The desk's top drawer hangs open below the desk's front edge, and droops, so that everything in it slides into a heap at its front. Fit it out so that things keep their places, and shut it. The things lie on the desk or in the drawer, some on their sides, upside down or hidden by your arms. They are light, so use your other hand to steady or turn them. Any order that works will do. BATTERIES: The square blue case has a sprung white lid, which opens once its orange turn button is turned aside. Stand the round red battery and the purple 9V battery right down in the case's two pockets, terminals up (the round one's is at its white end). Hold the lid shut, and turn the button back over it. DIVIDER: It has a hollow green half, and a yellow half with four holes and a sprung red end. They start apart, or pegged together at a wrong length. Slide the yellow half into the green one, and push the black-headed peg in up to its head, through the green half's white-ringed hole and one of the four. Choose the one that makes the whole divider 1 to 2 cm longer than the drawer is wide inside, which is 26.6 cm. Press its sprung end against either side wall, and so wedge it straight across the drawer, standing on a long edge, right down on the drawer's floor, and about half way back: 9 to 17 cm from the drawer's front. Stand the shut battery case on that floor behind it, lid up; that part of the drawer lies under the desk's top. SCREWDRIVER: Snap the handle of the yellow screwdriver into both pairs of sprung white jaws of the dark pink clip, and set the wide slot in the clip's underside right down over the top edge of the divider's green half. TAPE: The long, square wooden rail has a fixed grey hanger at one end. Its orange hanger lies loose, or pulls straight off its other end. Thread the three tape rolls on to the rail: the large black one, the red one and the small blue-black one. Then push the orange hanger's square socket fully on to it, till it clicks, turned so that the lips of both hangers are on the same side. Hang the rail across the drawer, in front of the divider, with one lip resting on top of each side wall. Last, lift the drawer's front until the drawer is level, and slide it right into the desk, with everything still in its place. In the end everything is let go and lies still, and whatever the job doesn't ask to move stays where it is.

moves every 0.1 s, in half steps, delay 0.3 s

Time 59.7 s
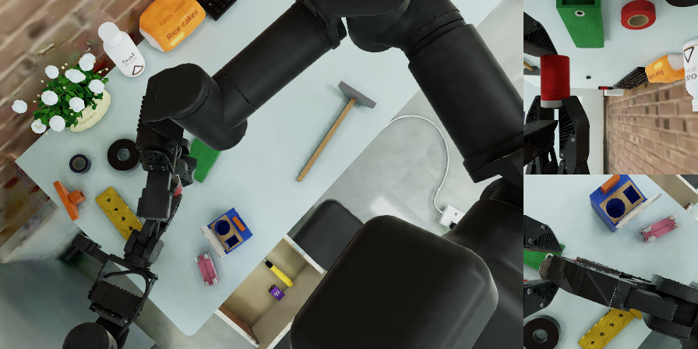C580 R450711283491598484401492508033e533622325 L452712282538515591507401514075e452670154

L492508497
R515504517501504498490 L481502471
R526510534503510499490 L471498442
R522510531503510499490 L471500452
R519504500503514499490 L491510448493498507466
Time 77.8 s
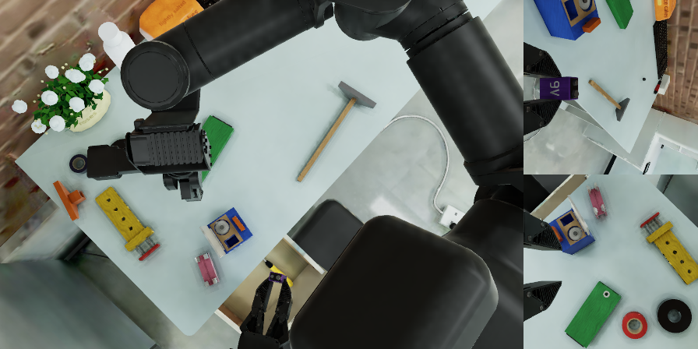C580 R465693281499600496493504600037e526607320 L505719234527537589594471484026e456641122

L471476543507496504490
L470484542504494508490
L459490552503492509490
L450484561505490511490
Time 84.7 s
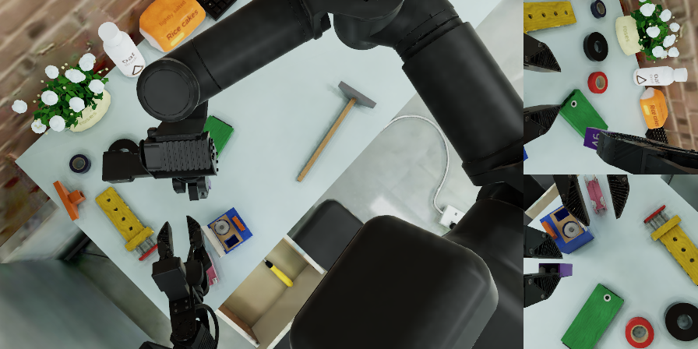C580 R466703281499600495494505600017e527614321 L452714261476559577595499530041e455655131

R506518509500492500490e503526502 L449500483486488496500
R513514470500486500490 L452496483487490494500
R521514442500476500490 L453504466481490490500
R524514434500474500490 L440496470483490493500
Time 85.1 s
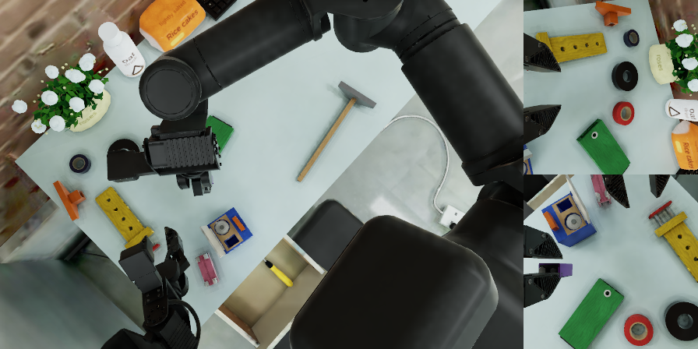C580 R467706284499600496489504599017e527616321 L441716255471574561591501542041e451656136

R523516436500474500490 L444492465483496489500
R523516432502470501490 L443488455481498485500
R524514434500472500490 L439484458482498488500
R526514435500474500490 L445480459483502486500
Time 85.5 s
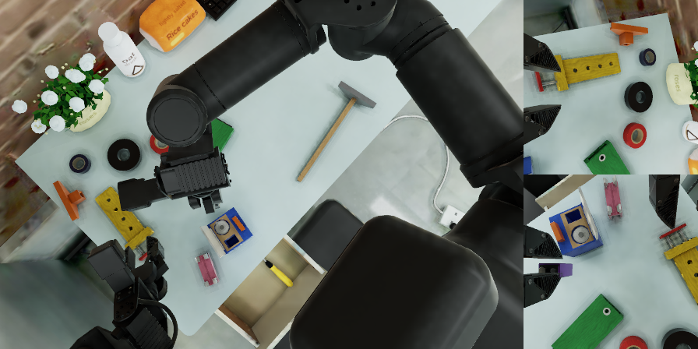C580 R471709275500600498475502597017e525619319 L433717249475583549588499547041e447654138

R525516437500474500490 L452476456484504485500
R525516437500474500490 L452474461488504485500
R515508462500484500490 L471486479494502491500
R511516476500490500490 L486494493
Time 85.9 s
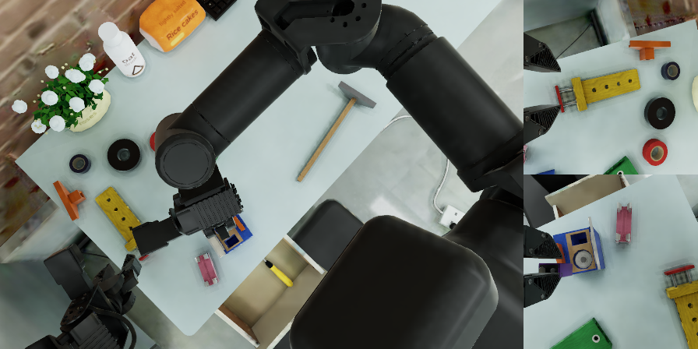C580 R475712263499600499457501590017e522622316 L424714239485592537589495546041e441647141

R507526483500492500490e495532489
R512528479499492497490e496534488
R509522479 Le494484498
R504516483500496500490 Le494480498
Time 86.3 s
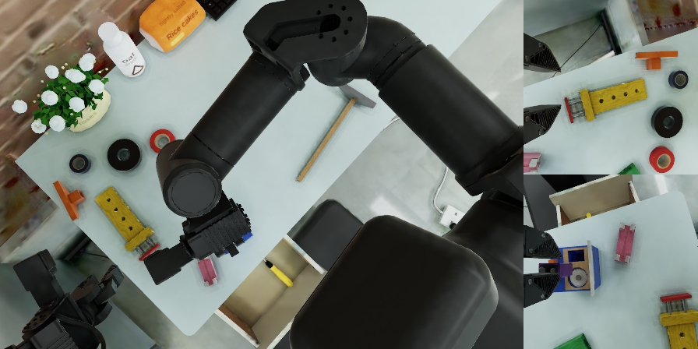C580 R478715257499600500448500585017e519625313 L419711235491594534589493545041e438644142

R503516488
R505514489498496499490
R505514489498496499490
R503514488
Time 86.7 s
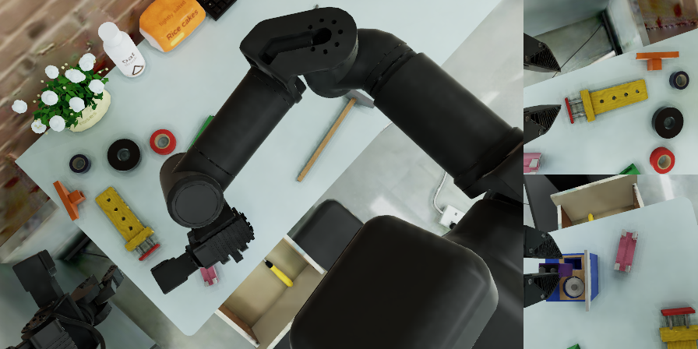C580 R479719254499600500445500583017e518629311 L419711235491594534589493545041e438642142

R503510488500496500490
R503506492
R503502495
R504500498
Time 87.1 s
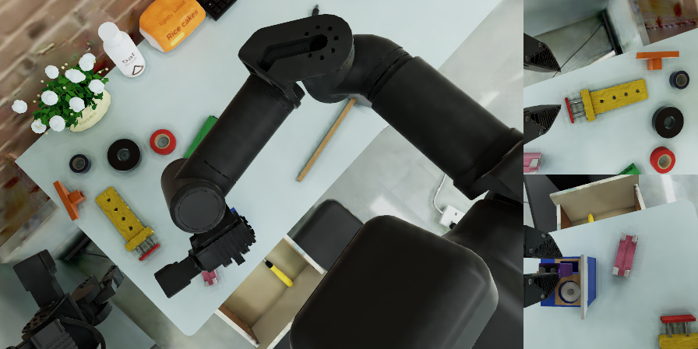C580 R479722253499600500443500582017e518631310 L419711235491594534589493545041e438641142

R502500497
R502500497
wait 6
R501508498500502500509
R500514500
R500512500
R498508499
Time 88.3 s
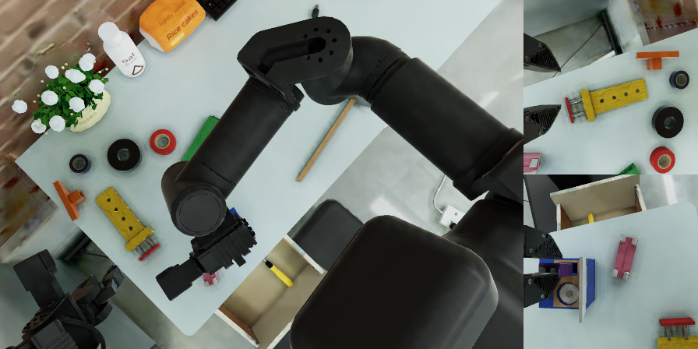C580 R480723252499600500442499582017e517632309 L419711235491594534589492545041e438641142

R497506501
R497508501
R500510500
R500512500
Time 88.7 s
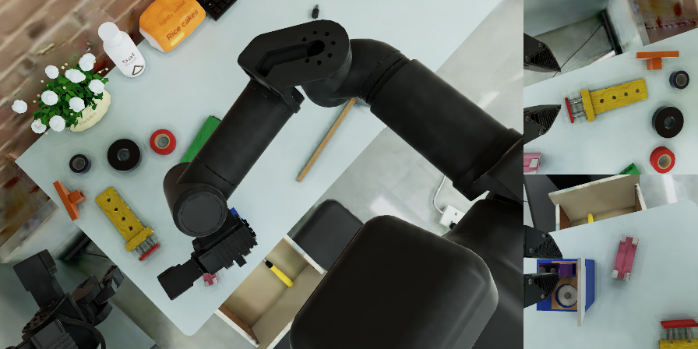C580 R480724252499600500442499582017e518633309 L419711235491594534589492545041e438641142

R500512500
R500508500
hold
hold
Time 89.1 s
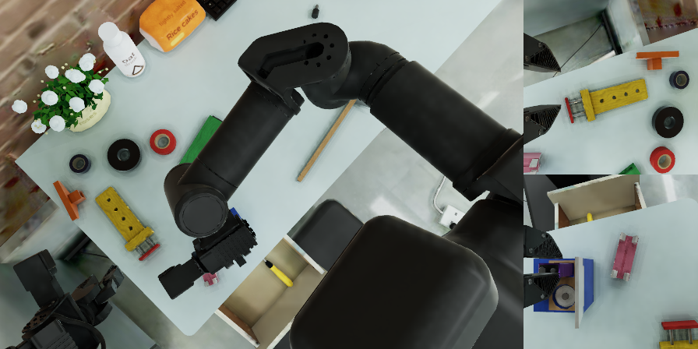C580 R480726252499600500443499582017e518634309 L419711235491594534589492545041e438641142

hold
R500512500
R498522499
R500522500
R500512500
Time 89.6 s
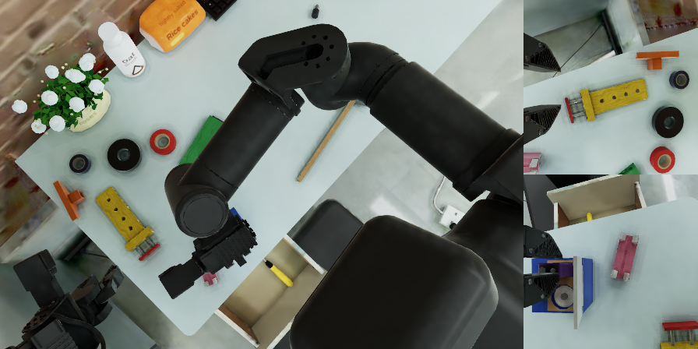C580 R480727252499600500443499582017e518635308 L419711235491594534589492545041e438641142

R500510500
R500512500
R502514501
R500514500
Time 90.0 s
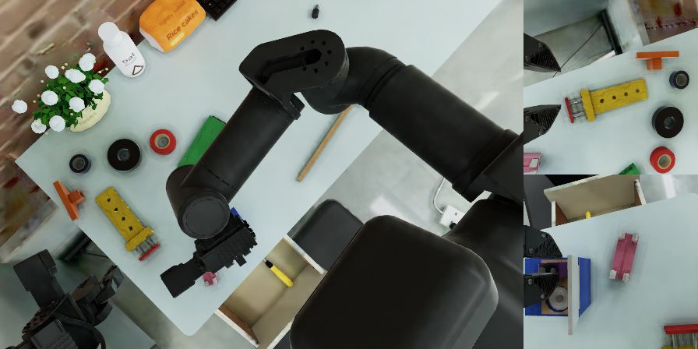C580 R480731252499600500443499582017e518638308 L419711235491594534589492545041e438641142

R500514500
R500508500500500500514
R500502500500500500509
R500500500500500500506
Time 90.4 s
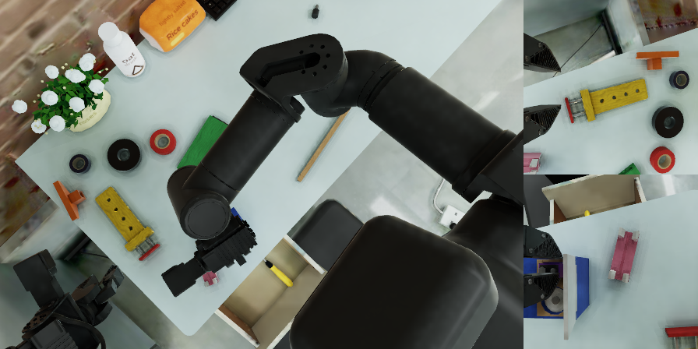C580 R479734252499600500443499582017e518639307 L419711235491594534589492545041e438641142

hold
hold
hold
hold
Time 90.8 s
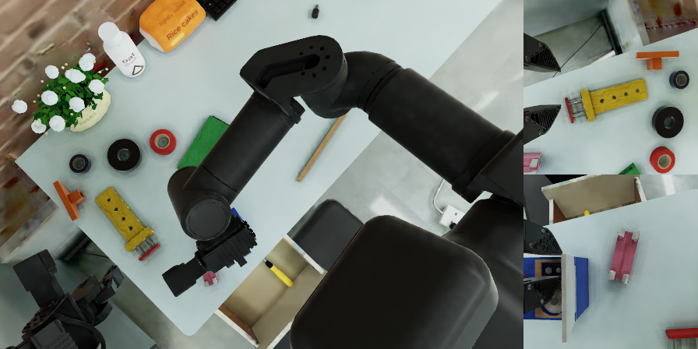C580 R480734252499600500443499582026e519639307 L419711235491594534589492545041e438641142

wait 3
R507472504
R512442508
R505450511
R516462523498502503500
R538464532495502504500
R529472529
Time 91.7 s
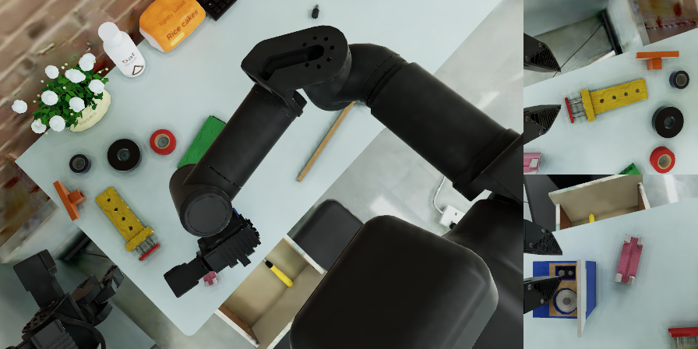C580 R482728252500600500443500582026e520636310 L419711235491594534589492545041e438641142

R508490520486508510540
R495504518476516518540 Le496488499
R492514516470520521540 Le496486499
R488516507469518522540
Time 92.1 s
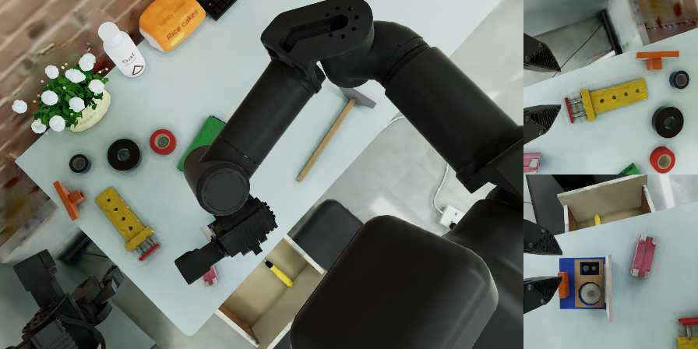C580 R486722257496600497443501582031e527634318 L419711235491594534589492545041e438641142

R487514506470518521532
R488514504471518522521
R491510503477516521509 L527500518497502498500
R499508502482512517500 L553498532494504494500
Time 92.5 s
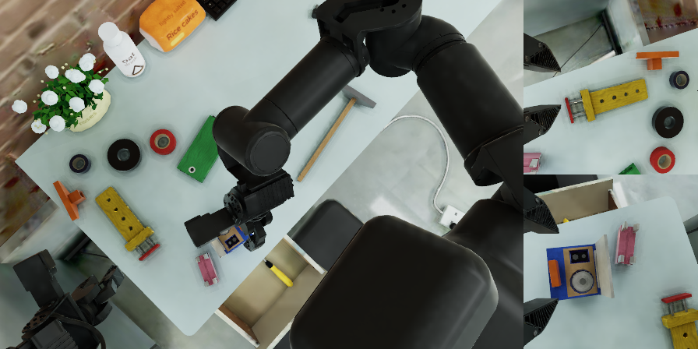C580 R483725261480596479453509588082e546643327 L419711235491594534589492545041e437640142

R497504501483510518500 L566498541496504492500
R500504500490508512500 L537498527
R503502499491508511500 L542494527496502499500
R497498498489508517500 L551490531492502502500
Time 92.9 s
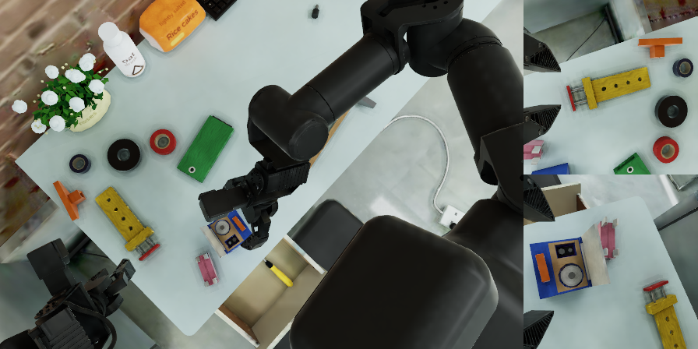C580 R480727262463587468459516590097e563649330 L425711239493595531589492544041e436643146

R499502502488510518500 L567488540492504502500
R506504499491506511500 L543492526494504501500
R511506498491504511500 L547498519493500500500e487494530
R507500500490504519500 L557504519488494500500e485496538
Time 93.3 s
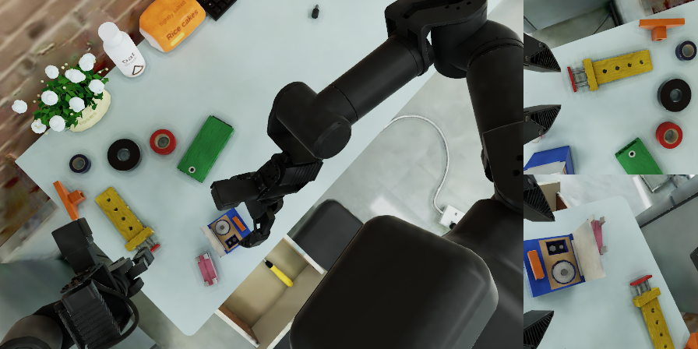C580 R478726262451580464463518591097e574650330 L435710245493596527589494544041e434647153

R516506501488504521500 L574506522487498498500
R514506500492504512500 L548504515491500499500
R519510500495500511500 L551508510491496496500
R514502504496496521500e552504486 L559514508486492496500e485488541
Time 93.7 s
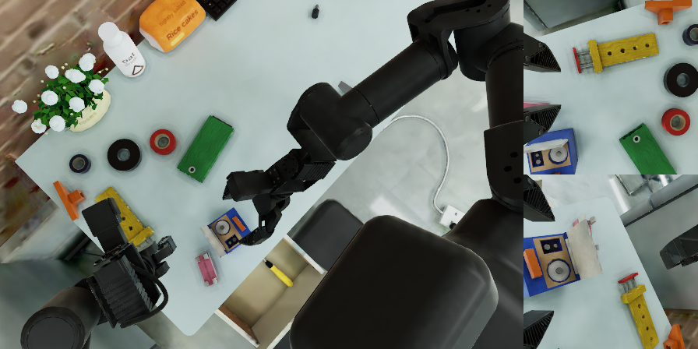C580 R478726263440570461463519591097e584651329 L445710249493598520588497547041e432648160

R526512508494498520500e557504482 L577518510486494493500e479476553
R520510506494500513500 L544510505492496497500
R522510507497496512500 L546514504491494496500
R523508508498492521500 L559520505486490493500
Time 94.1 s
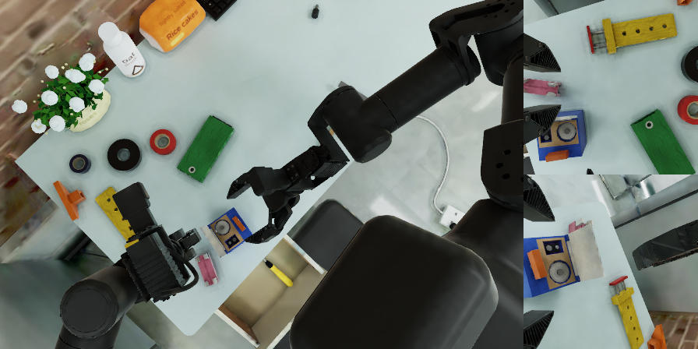C580 R481726263432560458459517590097e593651327 L457712251495599511586498551041e431649169

R531514511500494519500 L570522506484492492500e492488559
R526514508498496511500 L544514503491496496500
R529512510498492518500 L517506499
R534512513500486529500
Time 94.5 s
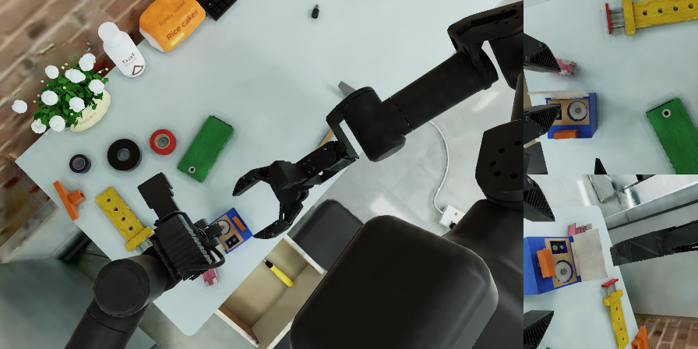C580 R484727265426549454454513588097e599651325 L468715253499600503582499557041e429647177

R534522513501492517500 Le487464513
R517526504500496507500 Le483456515
R502522494500496507500 L493496500
R500524493500496507500
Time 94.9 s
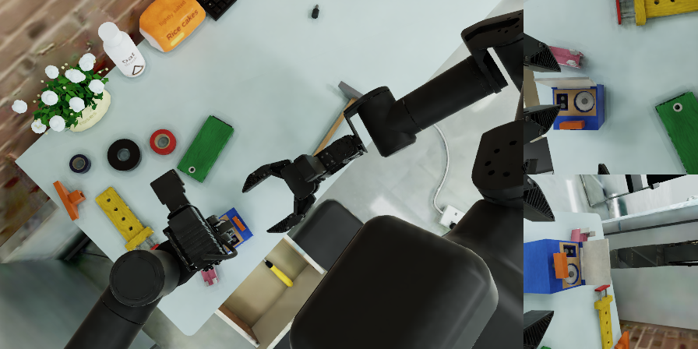C580 R490729267423538449446505584097e602653323 L473717253501600500582499557041e428646181

R500518493498496506500
R501516496 Le490464512
R501516496499498504500 Le487454516
R502514494 L494498498
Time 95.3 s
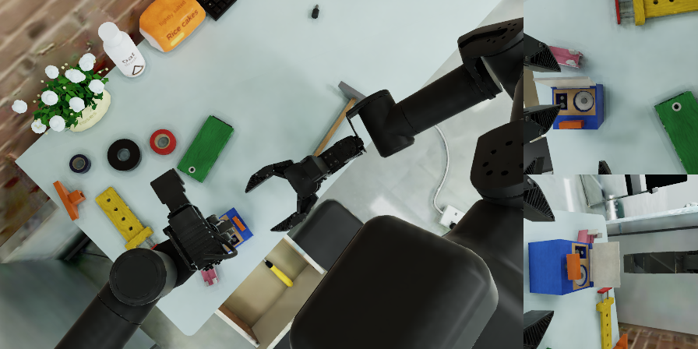C580 R490733267422534447444502583097e601656321 L472716253500600500582500557041e426640183

R502516494499498504500
R501508496
R502504497 Le495476511
Le495476511
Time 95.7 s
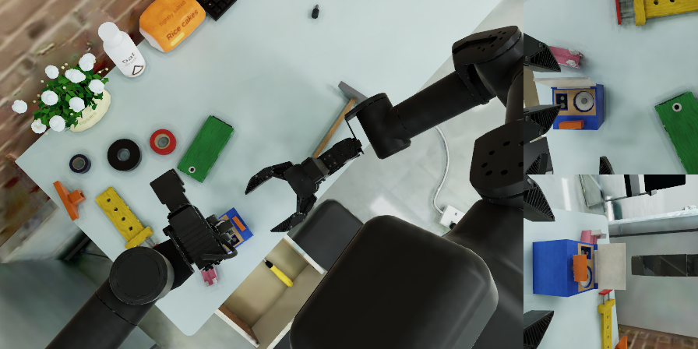C580 R490736267422531446443501582097e599659319 L472716253500600500582500557041e425635185

L497498501
hold
hold
hold
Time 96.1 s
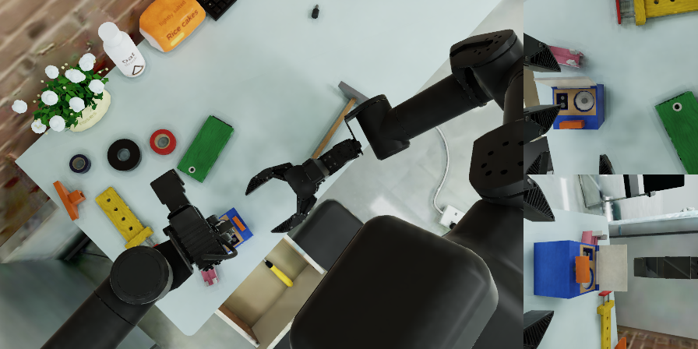C580 R490737266422530445443500582097e598661319 L472716253500600500582500557041e424632186

hold
R483508489
R469516477
R476510482
R477508487
R474512488
R472508484
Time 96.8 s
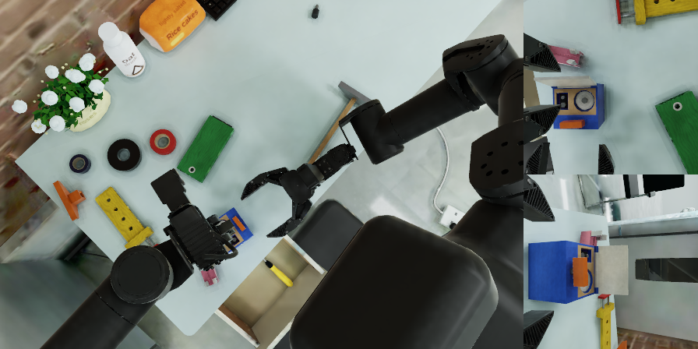C580 R487738263422530445442501582097e596663318 L472716253500600500582500557041e424632186

R483506493
R485504497
R485506497
R483504493
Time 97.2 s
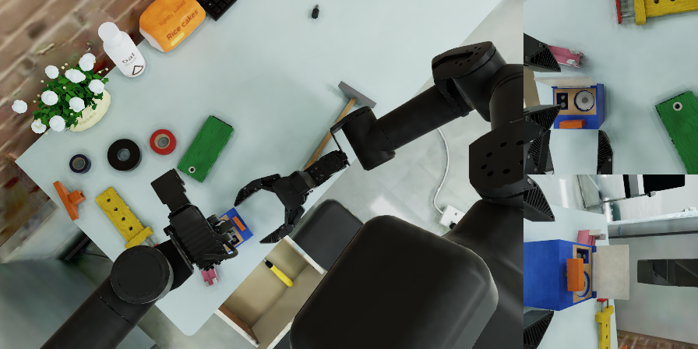C580 R484740260422530445442501582097e593666316 L472716253500600500582500557041e424632186

R483504496
R483504496
R483504496
R487502498
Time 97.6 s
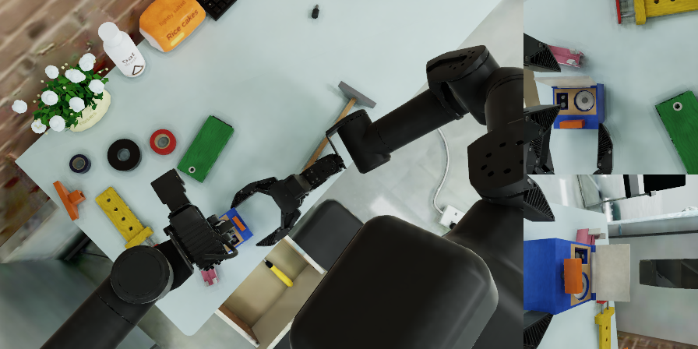C580 R481742258422530445442501581097e591668315 L472716253500600500582500557041e424632186

R492500502502500501460
R494500506502500501460
R495498504500500500460
R496498502500500500460
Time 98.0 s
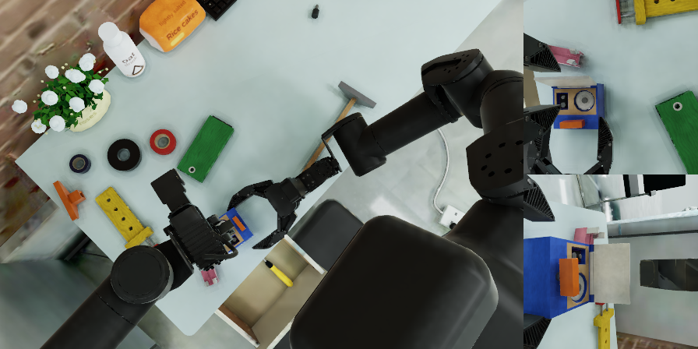C580 R480742257423530445442501581095e590669314 L472716253500600500582500557041e424632186

R496498502500500500460
R496498502500500500460
R496498502
R496498502
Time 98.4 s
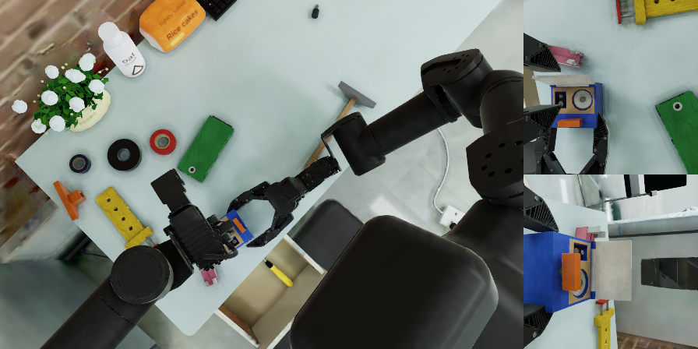C580 R479743257423530444442500581078e589669315 L472716253500600500582500557041e424632186

R496498502
R496498502
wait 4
L497520498
L495538497
L504544498
L512540503e503504524
L526524515e504498538
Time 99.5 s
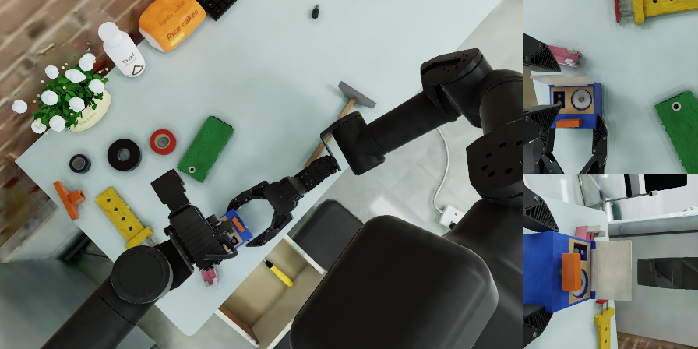C580 R479743258423531444442500581078e589669315 L472718253500600501582500557041e425632186

L531510523
L535510528
L534516525
L528524519
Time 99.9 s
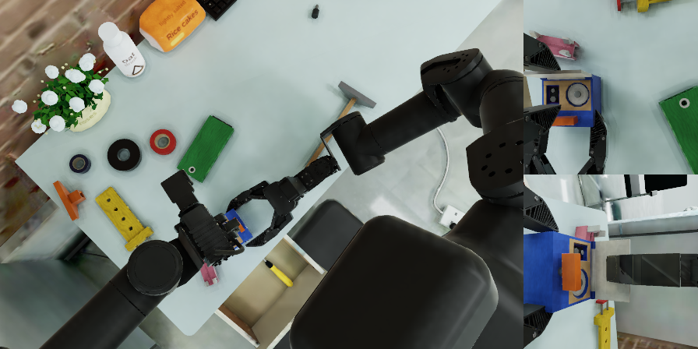C580 R479743258423531444442501581078e589669315 L475725255500600500582500557041e426634191

L522528514e510502535
L516526508e508496532
L505514503
L501514503
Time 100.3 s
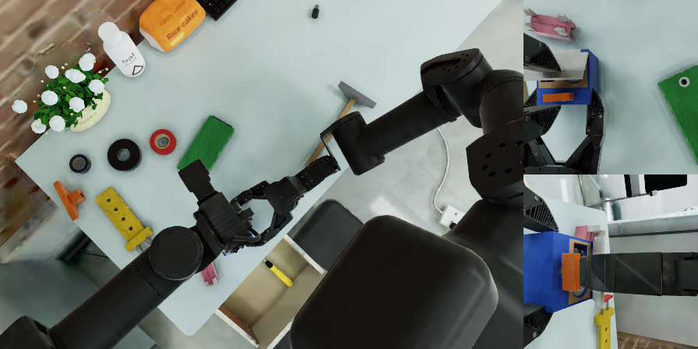C580 R479743258423531444442501581078e589669315 L482728260500600500582499557041e428637198

L501516503
L503516502
L504516501e503496514
L503514499e503492514
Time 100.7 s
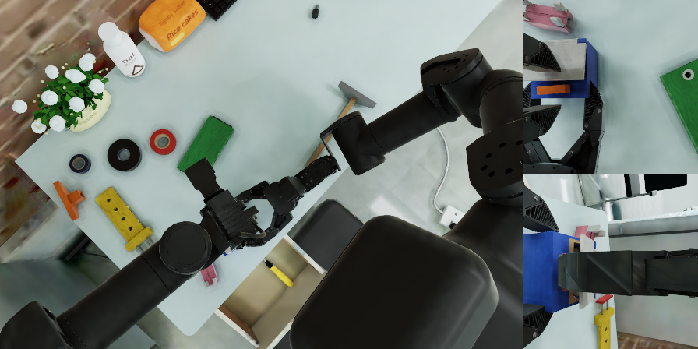C580 R479743258423531444442501581078e589669315 L483731261500600500582500557041e429636202

L497506501499498502479
L497502501499498502479
L497502501500500500484
L500498500500500500493
